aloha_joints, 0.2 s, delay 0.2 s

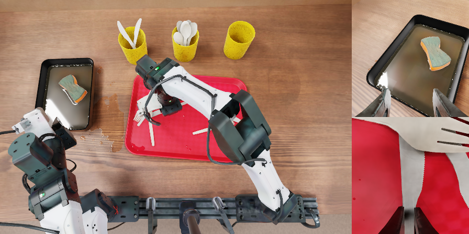R joints 44 135 108 -63 0 -68, 326 56 18, -1 -1 -100, 94 35 -1, 10. L joints 30 34 22 -18 1 1, 231 377 162, 76 41 -52, 47 -88 0, 41. Camera 55 30 790, 29 0 -96, -2 -100 -1
[0.522, 0.597, 0.379, -0.310, 0.022, 0.021, 0.44, 0.764, 2.364, 1.877, -1.098, -0.003, -1.190, 0.10]

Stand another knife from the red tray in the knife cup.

[0.522, 0.597, 0.379, -0.310, 0.022, 0.021, 0.43, 0.855, 2.506, 2.108, -1.312, 0.229, -1.073, 0.00]
